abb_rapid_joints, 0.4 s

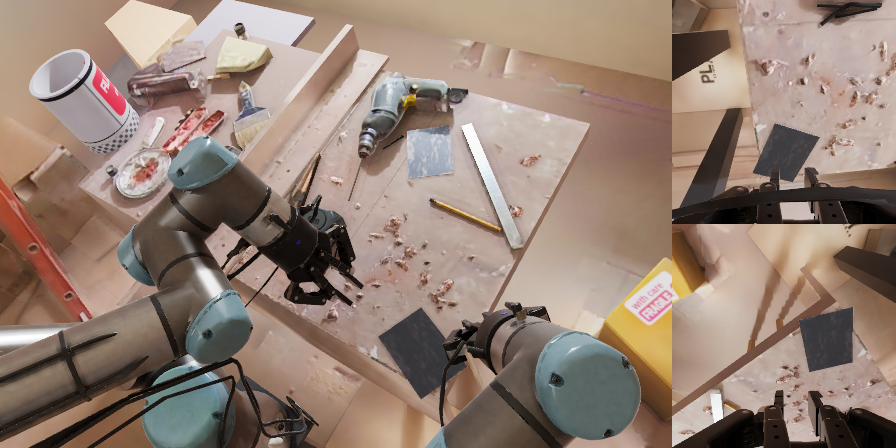R joints 71 -129 148 -117 -57 -66, 308 -41 159, 28 48 -83, -78 62 9, 26. L joints 69 -124 147 -126 -113 70, 269 156 152, 6 -44 -89, 99 -5 9, 26. Camera 87 -178 858, 32 48 -82, 54 -80 -26
T_ROB_R: MoveAbsJ [71.4,-129.4,148.2,-117.0,-57.1,-66.4], vmax, fine, tool0;
T_ROB_R: g_MoveTo 26.1;
T_ROB_L: MoveAbsJ [68.7,-123.9,146.5,-126.0,-113.1,70.0], vmax, fine, tool0;
T_ROB_L: g_MoveTo 26.2;

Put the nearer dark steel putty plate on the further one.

T_ROB_R: MoveAbsJ [85.0,-100.5,155.1,-153.9,-55.8,-65.2], vmax, fine, tool0;
T_ROB_R: g_MoveTo 25.6;
T_ROB_L: MoveAbsJ [58.8,-108.0,153.5,-142.7,-114.3,84.2], vmax, fine, tool0;
T_ROB_L: g_MoveTo 26.9;
